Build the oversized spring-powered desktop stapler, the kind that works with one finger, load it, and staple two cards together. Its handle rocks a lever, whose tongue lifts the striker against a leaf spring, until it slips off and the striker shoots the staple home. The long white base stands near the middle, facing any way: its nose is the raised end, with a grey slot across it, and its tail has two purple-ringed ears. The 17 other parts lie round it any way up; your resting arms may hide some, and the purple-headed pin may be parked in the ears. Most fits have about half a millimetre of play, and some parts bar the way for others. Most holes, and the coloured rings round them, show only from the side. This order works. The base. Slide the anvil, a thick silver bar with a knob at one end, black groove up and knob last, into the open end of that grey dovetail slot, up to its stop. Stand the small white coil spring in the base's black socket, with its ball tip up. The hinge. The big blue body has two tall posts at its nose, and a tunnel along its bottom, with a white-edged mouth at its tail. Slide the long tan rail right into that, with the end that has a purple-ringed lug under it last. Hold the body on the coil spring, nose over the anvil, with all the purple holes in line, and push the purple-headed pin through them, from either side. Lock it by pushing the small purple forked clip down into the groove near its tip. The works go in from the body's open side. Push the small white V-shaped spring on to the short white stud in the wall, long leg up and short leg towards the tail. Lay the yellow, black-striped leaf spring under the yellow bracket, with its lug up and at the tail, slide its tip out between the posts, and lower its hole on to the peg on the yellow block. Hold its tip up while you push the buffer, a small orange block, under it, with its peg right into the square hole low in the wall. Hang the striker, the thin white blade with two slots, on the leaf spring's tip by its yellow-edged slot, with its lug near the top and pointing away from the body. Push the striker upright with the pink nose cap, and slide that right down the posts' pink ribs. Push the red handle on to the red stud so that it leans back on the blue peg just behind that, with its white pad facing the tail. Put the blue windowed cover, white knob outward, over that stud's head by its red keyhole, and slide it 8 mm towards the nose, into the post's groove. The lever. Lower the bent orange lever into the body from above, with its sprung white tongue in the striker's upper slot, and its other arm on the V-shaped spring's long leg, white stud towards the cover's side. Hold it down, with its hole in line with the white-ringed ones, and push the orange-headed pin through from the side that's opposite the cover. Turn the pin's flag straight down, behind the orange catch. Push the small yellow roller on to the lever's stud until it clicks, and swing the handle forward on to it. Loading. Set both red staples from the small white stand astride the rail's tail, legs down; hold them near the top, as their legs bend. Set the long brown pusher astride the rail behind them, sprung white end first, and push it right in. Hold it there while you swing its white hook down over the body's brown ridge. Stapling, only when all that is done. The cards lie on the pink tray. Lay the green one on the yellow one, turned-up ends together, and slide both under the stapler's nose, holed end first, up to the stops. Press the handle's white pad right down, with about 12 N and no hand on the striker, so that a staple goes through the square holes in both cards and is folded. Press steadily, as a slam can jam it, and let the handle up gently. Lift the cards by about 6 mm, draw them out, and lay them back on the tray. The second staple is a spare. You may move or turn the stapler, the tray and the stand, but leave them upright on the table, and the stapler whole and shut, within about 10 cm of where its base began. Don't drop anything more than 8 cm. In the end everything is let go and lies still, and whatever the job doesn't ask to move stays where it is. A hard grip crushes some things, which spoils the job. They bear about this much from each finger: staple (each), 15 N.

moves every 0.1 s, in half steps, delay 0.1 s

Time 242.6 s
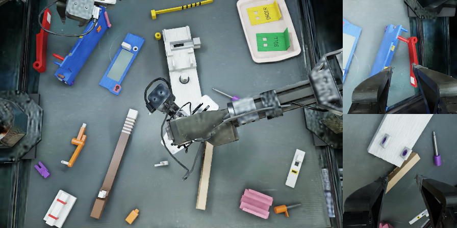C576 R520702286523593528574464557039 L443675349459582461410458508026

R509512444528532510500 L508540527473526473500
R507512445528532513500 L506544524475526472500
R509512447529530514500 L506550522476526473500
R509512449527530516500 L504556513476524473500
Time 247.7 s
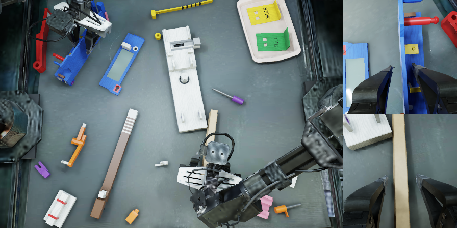C576 R523719272510579561598503480039 L441705344474581448411500545026

hold
hold
hold
R499500499500500500461 L500500500500500500474
R500502500501500499461 L500500500500500500474
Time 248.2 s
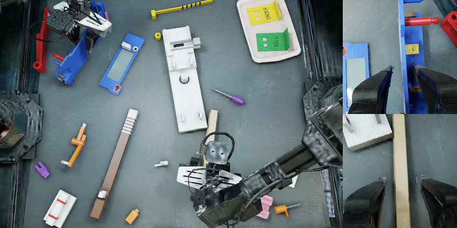C576 R523718272510579561598503480026 L441705344474581448411500545013

R501500499500500500475 L500500500500500500487
R501502499500500500483
R499500499500500500483
R499500499500500500483
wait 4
R500478500 L500476500
R499454499 L499452499
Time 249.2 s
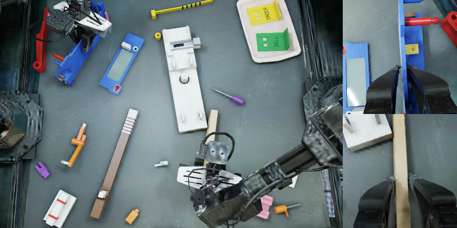C576 R523718272511578561598502480018 L440704344473581448411500545004

R500426497497490503490 L503428497506492500496
R502408496496480504490 L507414499514486501496
R511420501497468505490 L519424491521476500496
R524442503497460505490 L525440483525468501496
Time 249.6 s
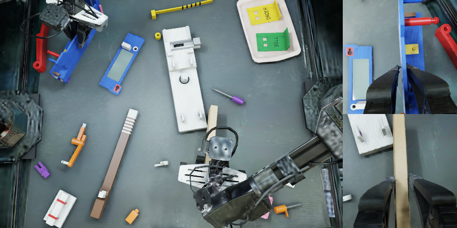C576 R523705272504580560599504488018 L441693343476584451407495537004

R532464503497454505490 L533456476526464499496
R534476505498452504490 L532468469523464498496
R535484506501452504490 L533476465520462498496
R535490506501452504490 L535480461520462498496
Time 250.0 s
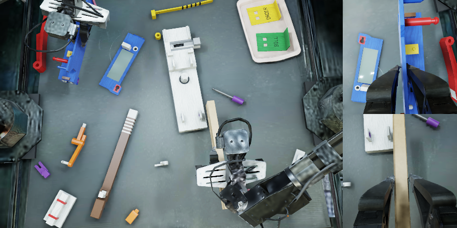C576 R529699273486580558599507514018 L446687340486590460401490512004

R534494508503452503490 L538484461517462495496
R535496509503452503490 L539486460516460494496
R534500508504450502490 L539488460513458494496
R534502508506450500490 L539490460512458492496
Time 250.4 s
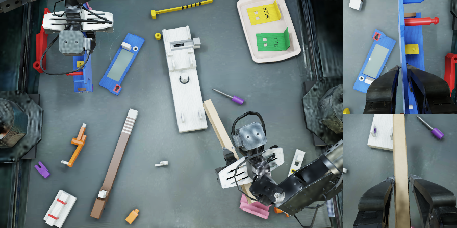C576 R535697275468579552591510540018 L452684334496595468401491486004

R531504507506450500490 L541490458510460491496
R531506507506452500490 L541494458508458491496
R528508510507452499490 L541494458503458489496
R525510507508452500490 L542494460503458489496
